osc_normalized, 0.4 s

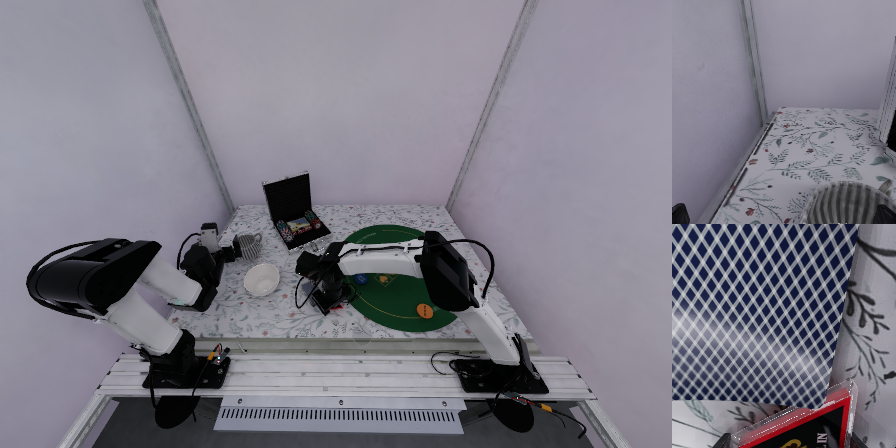R 185 30 14, 6 4 -100, 65 -76 1, 58. L 362 423 140, 97 24 -3, 24 -97 -9, 95. Camera -162 2 651, 77 2 -64, 1 -100 -1

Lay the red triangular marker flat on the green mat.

[-0.011, -0.040, 0.120, -0.004, 0.001, 0.001, 0.03, 0.000, 0.000, 0.000, 0.000, 0.000, 0.000, -1.00]
